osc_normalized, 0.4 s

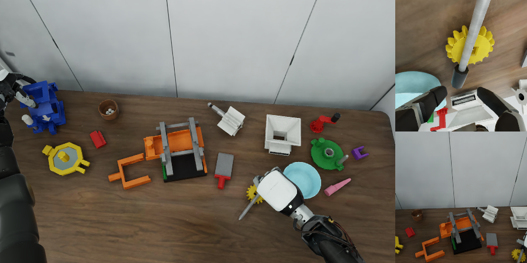R 402 -246 62, 58 -14 -80, 42 90 15, 38, tips -6 127 182, -7 183 178, -16 123 108, -30 128 112, -51 130 118. L 613 502 149, 20 -58 -79, 93 37 -3, 79, tips 54 111 170, 50 210 162, 39 129 100, 54 131 101, 76 130 103. Camera 102 -56 1005, 44 4 -90, 8 -100 0

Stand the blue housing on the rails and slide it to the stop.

[0.000, 0.000, 0.000, 0.000, 0.000, 0.000, 0.09, 0.000, 0.000, 0.000, 0.000, 0.000, 0.000, 0.000, 0.000, 0.000, 0.000, 0.000, 0.000, 0.000, 0.000, 0.000, -0.003, -0.028, 0.163, -0.006, 0.014, -0.004, 0.34, 0.000, 0.000, 0.000, 0.000, 0.000, 0.000, 0.000, 0.000, 0.000, 0.000, 0.000, 0.000, 0.000, 0.000, 0.000]
